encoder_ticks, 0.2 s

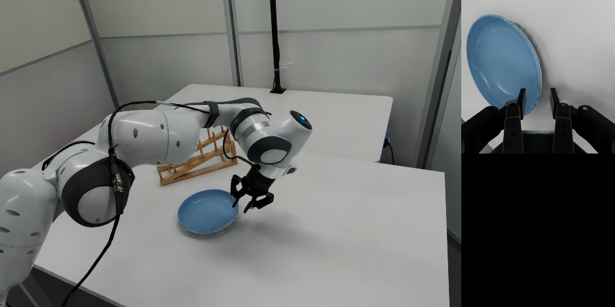R joints -22 42 -7 -70 27 89 -50, 618 -189 56, -18 50 -85, 24 -81 -53, 36. Camera -11 -626 736, 69 49 -54, 50 -85 -13
1802,2531,1971,1249,2350,3062,1477,36

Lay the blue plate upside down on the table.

1802,2523,1974,1236,2357,3075,1468,36
